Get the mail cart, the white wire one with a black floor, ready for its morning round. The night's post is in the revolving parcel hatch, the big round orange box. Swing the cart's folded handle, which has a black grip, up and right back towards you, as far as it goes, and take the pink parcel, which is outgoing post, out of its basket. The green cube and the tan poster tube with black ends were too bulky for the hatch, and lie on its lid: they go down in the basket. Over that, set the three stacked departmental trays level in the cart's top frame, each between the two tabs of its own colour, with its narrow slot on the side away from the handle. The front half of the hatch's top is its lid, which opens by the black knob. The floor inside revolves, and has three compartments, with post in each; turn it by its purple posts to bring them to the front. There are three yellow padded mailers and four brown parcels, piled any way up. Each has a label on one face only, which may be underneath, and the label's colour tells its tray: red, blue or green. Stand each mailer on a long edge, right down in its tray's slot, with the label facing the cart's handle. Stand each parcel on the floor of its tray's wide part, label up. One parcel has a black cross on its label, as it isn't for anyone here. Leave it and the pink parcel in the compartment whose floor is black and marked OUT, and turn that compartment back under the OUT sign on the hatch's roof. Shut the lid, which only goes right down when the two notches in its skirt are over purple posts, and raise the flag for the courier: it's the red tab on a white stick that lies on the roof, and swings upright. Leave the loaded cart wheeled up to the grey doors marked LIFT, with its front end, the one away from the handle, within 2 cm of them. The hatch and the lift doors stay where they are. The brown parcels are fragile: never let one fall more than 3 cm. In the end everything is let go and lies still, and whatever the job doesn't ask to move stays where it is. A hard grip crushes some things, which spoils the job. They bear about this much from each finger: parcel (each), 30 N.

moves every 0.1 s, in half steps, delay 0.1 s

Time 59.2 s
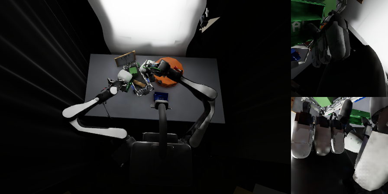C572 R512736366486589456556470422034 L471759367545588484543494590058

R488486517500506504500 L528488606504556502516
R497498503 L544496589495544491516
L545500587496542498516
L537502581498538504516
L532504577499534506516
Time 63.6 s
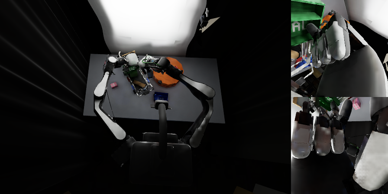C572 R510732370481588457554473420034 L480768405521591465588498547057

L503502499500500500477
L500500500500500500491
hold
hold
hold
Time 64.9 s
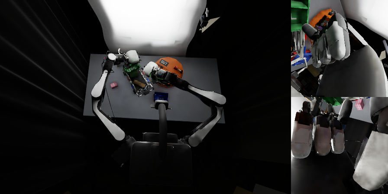C572 R518742366476595482564502423034 L481757405522591465588498548034

R624590445529462497495 L492502499
R629592444525454487495 L496502498
R622586450512448483500
R616582454504442480500
R600574469501442478500
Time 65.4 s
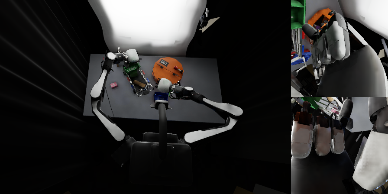C572 R544763353485599495589511456031 L481756405522591465588498548034

R581564474493448480500
R539550486495464487500
R499544493497476497500
R485528494498488499500
R488512493497494501500
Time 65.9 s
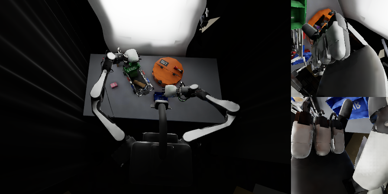C572 R556776349500600491599499487031 L480756405521591465588498548034

R494502498
hold
hold
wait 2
R478498495
R454496491
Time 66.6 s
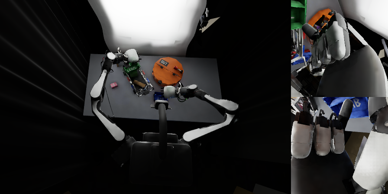C572 R555778348500599490599499489031 L480756405521591465588498548034

R430494485
R415492481
R429510482
R446528488
R472542490
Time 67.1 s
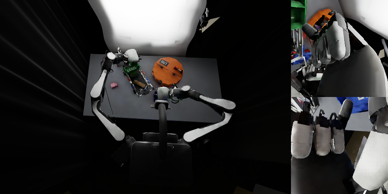C572 R542778345499600491599500489031 L480756405521591465588498548034

R488546493
R495530496
R499512497
R498502499500500500540
R498500499500500500540
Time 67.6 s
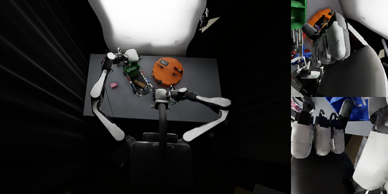C572 R539784345499600490599500489034 L480756405521591465588498548034

R498500499500500500538
R498500499500500500526
R498500499500500500517
R498500499500500500512
R498500499500500500512
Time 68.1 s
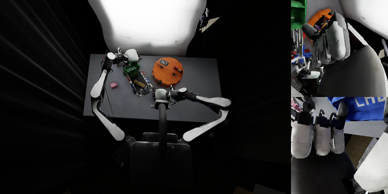C572 R539784345499600490599500489062 L480756405521591465588498548034

R500500500500500500512
R500500500500500500512
R500500500500500500512
R500500500500500500512
R500500500500500500512
R500484500500500500512
R500468500500500500512
R503432508499498502512
R512402518499498502512
R514380534504496502512
R516372539504494502512
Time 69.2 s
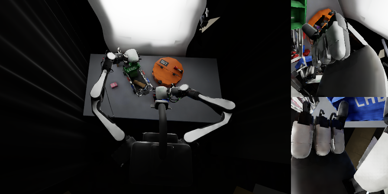C572 R540772345501599486599498490062 L480756405521591465588498548034

R487390545505484504512
R461412551507478505512
R416448553507468505512
R380470551507458505512
R358490546506452502512
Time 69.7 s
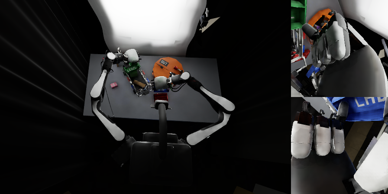C572 R533752356501599489600500505062 L480756405521591465588498548034

R354500541506452502512
R366510538504456502512
R381516534500460500512
R409528528496468498512
R431538523494474498512
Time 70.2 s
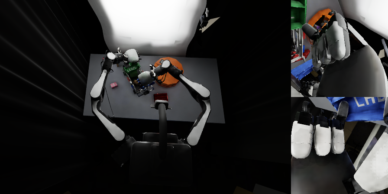C572 R505754367503600494592500539062 L480756405521591465588498548034

R458548510494484498512
R478552501496494498512
R493532497498498499512
R499512497498500499512
R500498500499500502512
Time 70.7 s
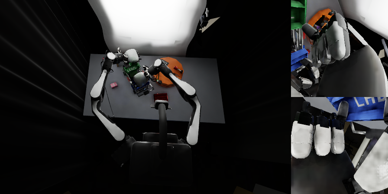C572 R498763368505600492588499548062 L480756405521591465588498548034

R501496503499500502512
R501496503500500500512
R502498501500500500512
R500498500500500500512
R500498500500500500512
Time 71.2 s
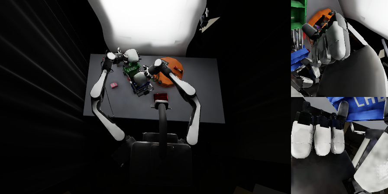C572 R498763369505600492588500548062 L480756405521591465588498548034

R493502501498500499512
R485508500498500499512
R486508498498500499512
R491504496497500501512
R499502497500500500512
R503504499500500500512
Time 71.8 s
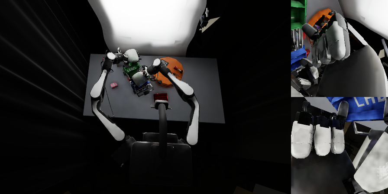C572 R496763369504600491588500548062 L480756405521591465588498548034

R503504499500500500512
R503504499498500499512
R503504499498500499512
R500502500500500500512
R500500500500500500512
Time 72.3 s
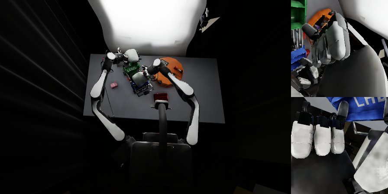C572 R496764369505599491588500548062 L480756405521591465588498548034

R500500500500500500512
R500500500500500500512
R501506498500500500512
R503512499500500500512
R503518499500500500512
R501520498500500500512
R500516500500500500512
R500514500500500500512
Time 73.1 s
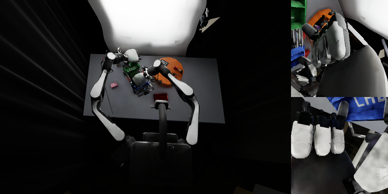C572 R497767369504599491588501548062 L480756405521591465588498548034

R500508500500500500512
R498506499498500499512
R499506497498500499512
R499506497500500500512
R499506497500500500512
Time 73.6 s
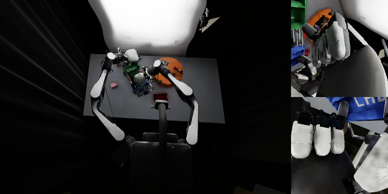C572 R497767369504599490588501548062 L480756405521591465588498548034

R501506498501500498512
R501506498501500498512
R501504498500500500512
R501504498498500499512
R501504498498500499512
R500504496500498500512
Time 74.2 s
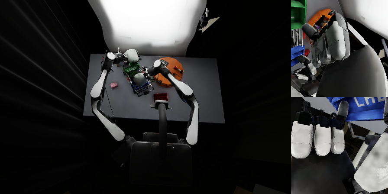C572 R497767369504599490588501547062 L480756405521591465588498548034

R499502497500498500512
R501502498500500500512
R501502498500500500512
R501502498500500500512
R501502498498500499512
R501502498498500499466
R500502500500500500466
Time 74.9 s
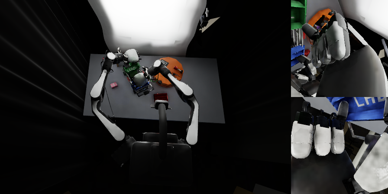C572 R497767369503599490588502548061 L480756405521591465588498548034

R498502499500500500477
R497496501500500500490
R496494500
R494494499
R496494500
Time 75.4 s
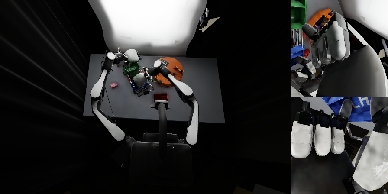C572 R498768369505599490588501547035 L480756405521591465588498548034

R496496500
R497496501
R501496503
R505496504
R505496504
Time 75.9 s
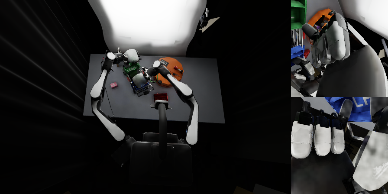C572 R496768368504599490588501548035 L480756405521591465588498548034

R503498503
R503498503
R503498503
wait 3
R500482500
R500466500
R501446503
R502438501
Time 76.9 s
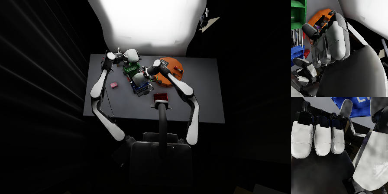C572 R497764368505599490588501548035 L480756405521591465588498548034

R538450488498506499500
R573468473496512498500
R617486461493520497500
R640494458491524496500
R650512456489526495495
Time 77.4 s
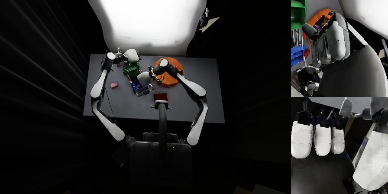C572 R509755362505599485592502540035 L480756405521591465588498548034

R649530453490526493495
R641554452490526493500
R632568452489524495500
R623578457490524493500
R615580460490522493500
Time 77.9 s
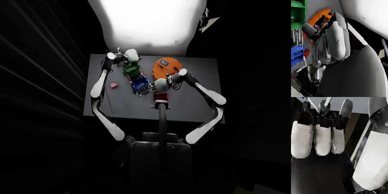C572 R539765352503597477597502522031 L480756405521591465588498548034

R594572464490518493500
R579566469490514493500
R539556480495508496500
R508550486497506497500
R494530493
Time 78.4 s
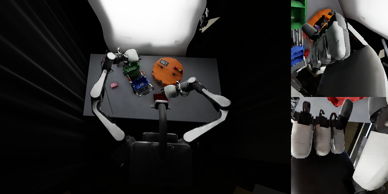C572 R556780346503596472599500511031 L480756405521591465588498548034

R492514492
R497506497
hold
hold
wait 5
R477498499
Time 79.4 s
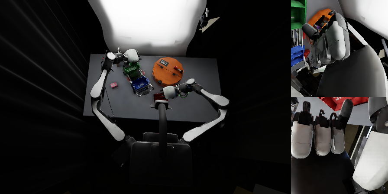C572 R555783345503596471600500510031 L480756405521591465588498548034

R453498497
R431496494
R419496491
R434514491
R451532492
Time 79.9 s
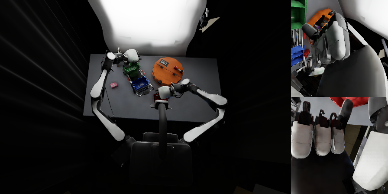C572 R544783345503596471600499509031 L480756405521591465588498548034

R476542494
R491544496
R498528499
R500512500
R498500499498500499540
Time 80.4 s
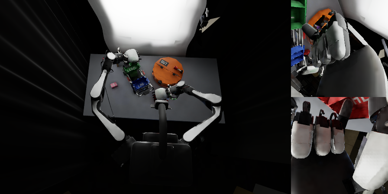C572 R540791344503596471600500510031 L480756405521591465588498548034

R500500500500500500540
R500500500500500500538
R500498500500500500526
R502500501500500500517
R502500501500500500514
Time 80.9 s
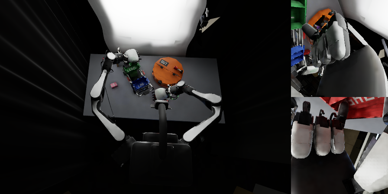C572 R539791344503596471600500510060 L480756405521591465588498548034

R502500501500500500514
R502500501500500500514
R500500500500500500514
R500500500500500500514
R500500500500500500514
R500500500500500500513
R500484500500500500513
R502468501500500500513
R522456485502508501513
R538450473503514503513
R553464464502516501513
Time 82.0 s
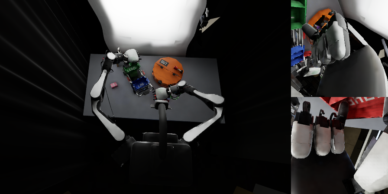C572 R541786343502596471600500507060 L480756405521591465588498548034

R559482464501518498513
R541510476501514498513
R522528485498506499513
R508522492498502499513
R498510495497500501513
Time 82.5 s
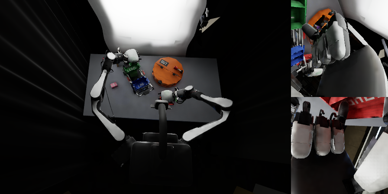C572 R551786337500596472600499497060 L480756405521591465588498548034

R494500498499500502513
R494498499499500502513
R496498498499500502513
R496500498499500502513
R496500498500500500513
R498500499500500500513
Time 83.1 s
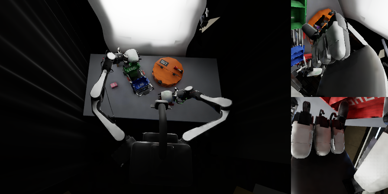C572 R550787337499596472600500497060 L480756405521591465588498548034

R498500499500500500513
R500500500500500500513
R496510500495502502513
R492522499490506502513
R492528499493504501513
R496530498496502500513
R498518499497500501513
